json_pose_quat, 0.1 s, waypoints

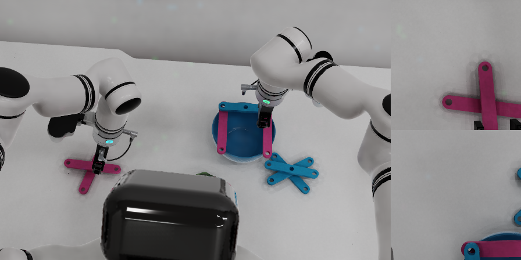R 468 -129 136, 24 0 -97, -97 1 -24, 33. L 357 221 62, 2 26 -97, 100 -5 0, 37. Camera -74 -33 1055, 47 4 -88, 9 -100 0
{"right": {"position": [0.468, -0.129, 0.136], "rotation": [0.085, -0.699, 0.705, -0.083], "gripper": 0.033}, "left": {"position": [0.357, 0.221, 0.062], "rotation": [0.089, -0.720, -0.682, -0.095], "gripper": 0.037}}

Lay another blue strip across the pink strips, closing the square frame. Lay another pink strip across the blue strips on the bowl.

{"right": {"position": [0.432, -0.159, 0.130], "rotation": [0.070, -0.692, 0.715, -0.070], "gripper": 0.038}, "left": {"position": [0.357, 0.222, 0.062], "rotation": [0.087, -0.724, -0.678, -0.096]}}
